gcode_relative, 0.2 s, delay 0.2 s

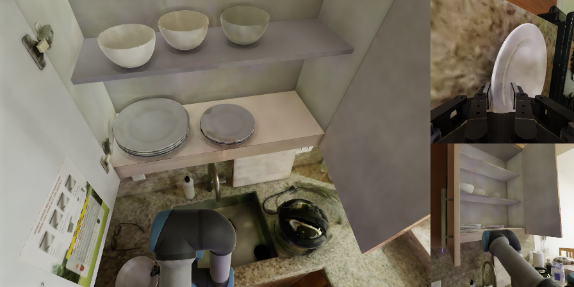R 460 217 189, 0 71 -70, 0 70 71, 27. Camera 147 5 1455, 63 -16 -76, -24 -97 0

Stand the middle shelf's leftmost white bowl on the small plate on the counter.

G91 G1 X-0.7 Y-9.3 Z7.1 A0.0 B0.0 C0.0 S28.5
